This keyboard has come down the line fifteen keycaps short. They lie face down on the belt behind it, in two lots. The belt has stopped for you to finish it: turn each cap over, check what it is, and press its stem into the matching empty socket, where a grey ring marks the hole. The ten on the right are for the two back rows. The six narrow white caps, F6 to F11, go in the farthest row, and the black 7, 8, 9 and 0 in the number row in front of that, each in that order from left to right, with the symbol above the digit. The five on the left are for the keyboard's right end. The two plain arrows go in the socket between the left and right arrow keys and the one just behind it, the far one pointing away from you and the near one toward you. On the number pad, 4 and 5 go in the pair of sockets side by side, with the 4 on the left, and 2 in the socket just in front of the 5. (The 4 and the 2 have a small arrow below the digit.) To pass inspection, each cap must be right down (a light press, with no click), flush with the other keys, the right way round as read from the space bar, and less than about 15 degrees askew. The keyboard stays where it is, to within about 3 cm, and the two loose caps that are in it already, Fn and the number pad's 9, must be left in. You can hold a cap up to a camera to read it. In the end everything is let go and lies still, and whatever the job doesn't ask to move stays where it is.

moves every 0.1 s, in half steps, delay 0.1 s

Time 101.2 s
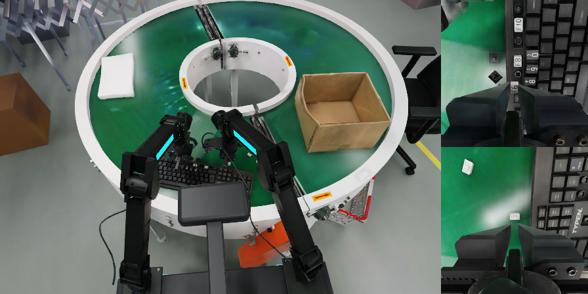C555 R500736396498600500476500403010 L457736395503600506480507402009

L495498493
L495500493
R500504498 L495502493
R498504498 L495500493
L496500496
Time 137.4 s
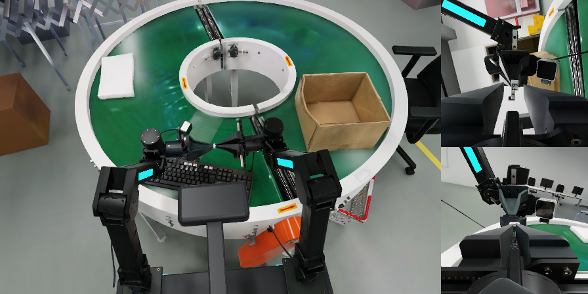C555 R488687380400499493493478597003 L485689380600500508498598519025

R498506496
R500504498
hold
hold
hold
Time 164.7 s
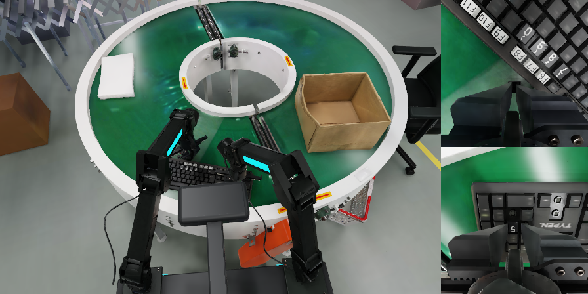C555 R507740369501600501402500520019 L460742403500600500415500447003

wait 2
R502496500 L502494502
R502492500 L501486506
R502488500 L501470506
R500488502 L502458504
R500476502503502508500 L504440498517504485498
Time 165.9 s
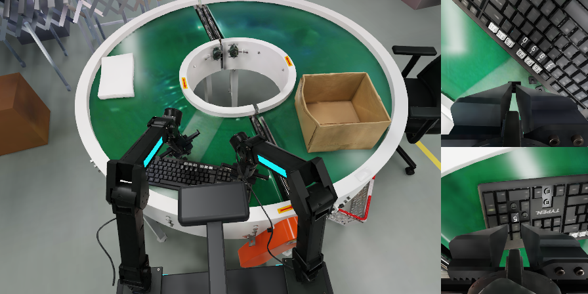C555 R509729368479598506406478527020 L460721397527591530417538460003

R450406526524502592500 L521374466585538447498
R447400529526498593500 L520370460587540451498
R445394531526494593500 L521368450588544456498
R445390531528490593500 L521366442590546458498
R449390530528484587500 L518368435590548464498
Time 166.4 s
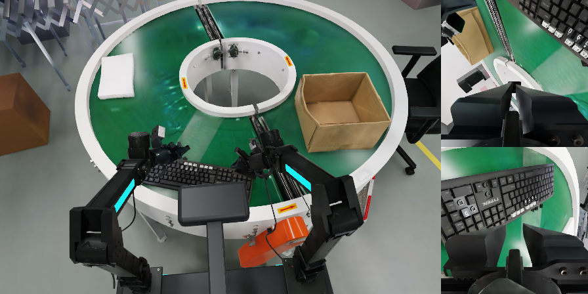C555 R502712373424562520443422525024 L463698385568542560438577516003

R454390526531482581500 L514370429589548470498
R460402519528480567500 L512384429578542479498
R467410513527480557500 L512398431570536484498
R475424508524482542500 L509422445553528491498
R480436502521484534500 L506440452541522494498
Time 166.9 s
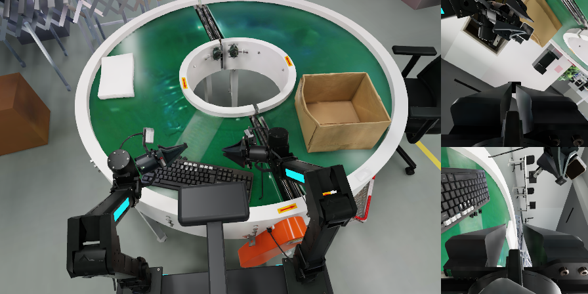C555 R493695380403513519488401509024 L465675372589494546467561572003

R487456493514488519500 L505464470522514498498
R491472487511490511500 L504482482512508501498
R493482487510492505500 L501492492
R495486488510492503500 L501492494
R495488486508492501500 L501492494
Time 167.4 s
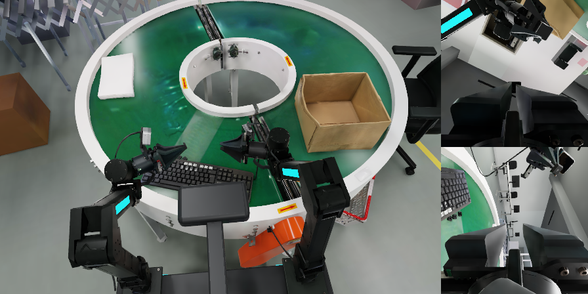C555 R492690381401501517499400504024 L466670368592486538474552582003

R495488486508492501500 L501492494
R495488490508494501500 L500494496
R496492496506498501500 L500496498
R498494498
R500496500
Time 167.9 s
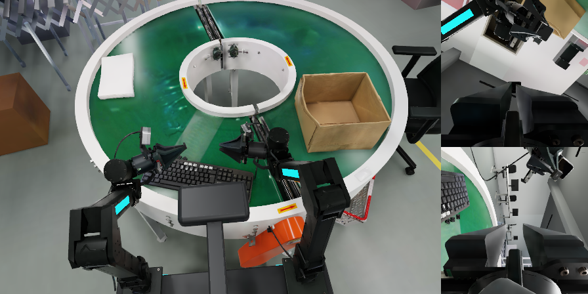C555 R491689380401501514500400502024 L466669367592486537475551582004

hold
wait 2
R494500501498496504500 L504506504476504494497
R490502501497490506500 L509514509451508488497
R482506498493484507500 L515522515423512481497
R476504498491480509500 L519528518410516478497
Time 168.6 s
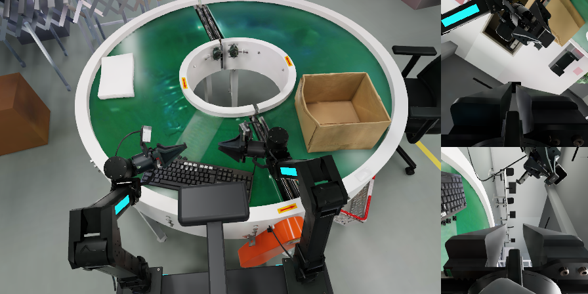C555 R490689380401498510502400501024 L466670368592489536480566572004

R472502496491478509500 L519530518402516477497
R474500496491480509500 L519532518397516479497
R480500494491482509500 L519532518395514481497
R484500495491486507500 L519534516395512481497
R492500497494492503500 L521534516395512481497
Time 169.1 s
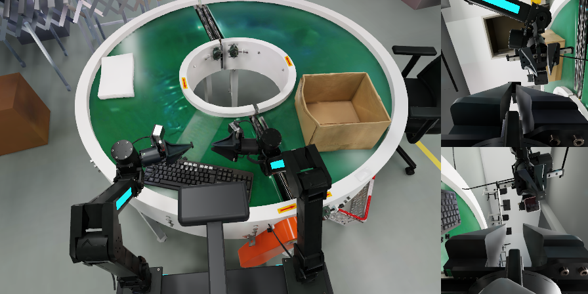C555 R484689380401491495509401505024 L470675372595499531499600507004

R496502500494496501500 L521532516397512481497
R500506500 L521530516397510483497
R500508500 L521530514397510485497
R500506500 L523530514397510487497
R500508502 L523532512395508487497
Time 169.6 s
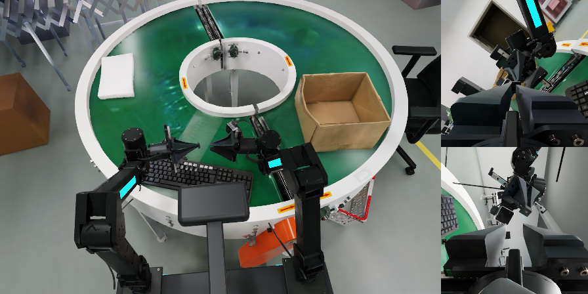C555 R483688379401489492510401506024 L474681377597506521510574433004

R500508502 L523530510395508489497
R500504500 L523528510397508489497
L524522506408506492497
L524516502420506493497
L514508499452504496497
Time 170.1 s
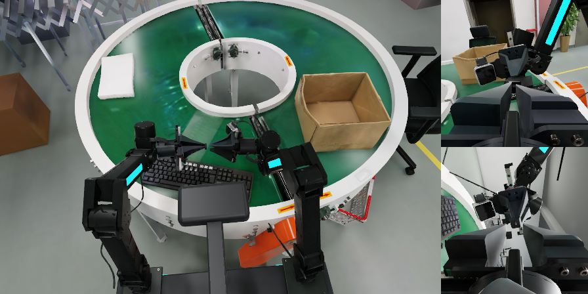C555 R483689379401489492510401509024 L479687381599510511510507401004

L506506497476502498497
L502504496492502499497
L502502498
hold
L502504498
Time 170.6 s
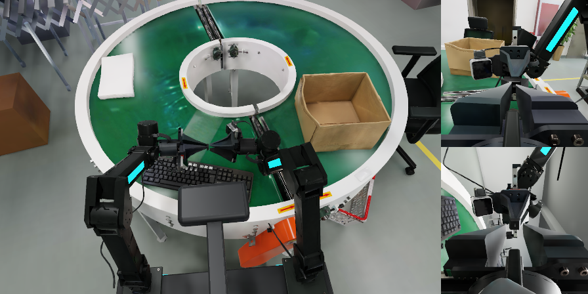C555 R483689379401490492510401509024 L481687381599511509509492401004

L502504498
hold
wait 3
R496502500
R492504499496500498500
R490502499
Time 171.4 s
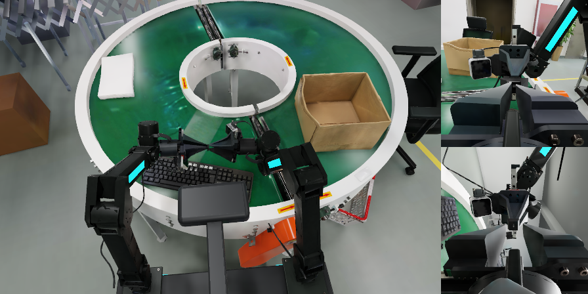C555 R483689379401490492509401510024 L481688381599511508509491401004

R492500501
R496500504
R498500504
R500498504
R500498504
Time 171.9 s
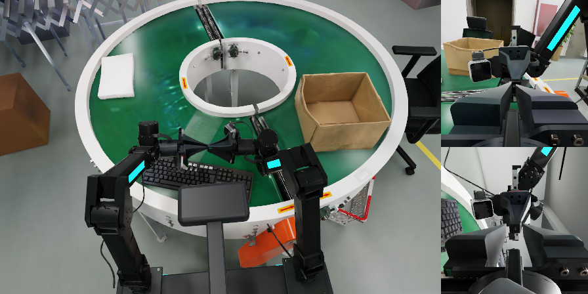C555 R482689379401491492508401511024 L481688381599511508509491401004

R500498504
hold
R500500502502502500486
R500500502502500500486
R500500500500500500492
hold
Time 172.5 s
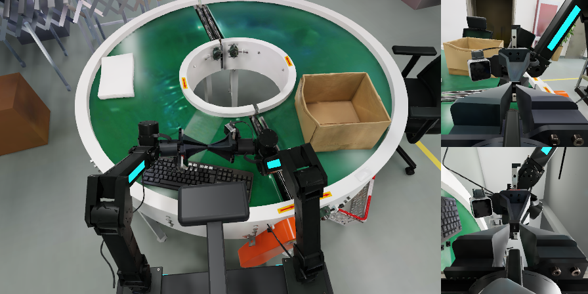C555 R482689379401490493509401510014 L481688381599511508509491401004

hold
hold
R500500500500500500507 L500500498500500500514
L500500498500500500507
hold
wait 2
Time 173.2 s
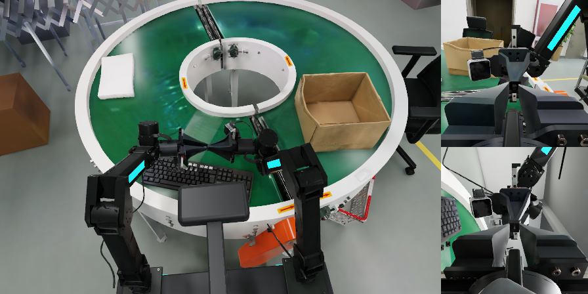C555 R482689379401490493509401510014 L481688381599511508509491401010

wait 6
R508506499498502500500 L486500503502500500500
R514510497496504498500 L470502503506498503500
R518520496493510491500 L461514511529494517500
R517528491489514487500 L458528516548488528500
R515538491488520479500 L460544525566492544500
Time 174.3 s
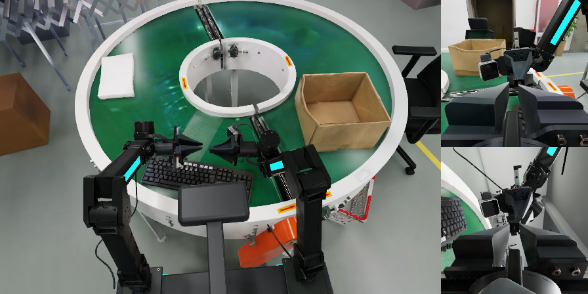C555 R484691378400493496506401514014 L476688381598514511511502401010

R513544491486522475500 L459550532575496555500
R511548491487522467500 L461554535577506563500
R509554489487522463500 L461558535572514569500
R509558485488520455500 L463558533568524570500
R510562483488518449500 L463558533564532572500
